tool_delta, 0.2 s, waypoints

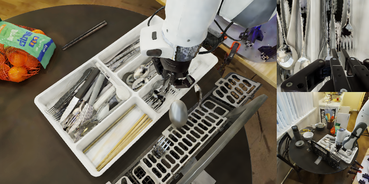R 92 495 282, 0 100 0, 72 0 -70, 12. Camera 536, 0 89 46, 100 0 0

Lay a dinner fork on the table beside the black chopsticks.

R499502513500500500501
